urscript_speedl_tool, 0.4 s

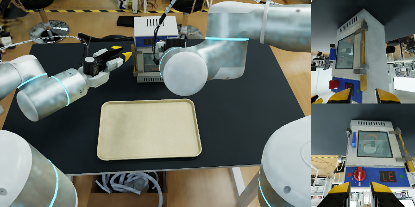R 51 598 742, -3 58 81, -100 2 -5, 30. L -109 642 751, 64 20 74, -76 0 65, 35. Camera 857, 1 79 62, 100 -1 0

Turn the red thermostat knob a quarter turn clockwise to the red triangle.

speedl(in_tool([-0.001, 0.003, 0.002, -0.01, 0.02, 0.02]), a=5) # right
rq_move(200) # right
speedl(in_tool([0.000, 0.000, 0.000, 0.00, 0.00, 0.00]), a=5) # left
rq_move(190) # left
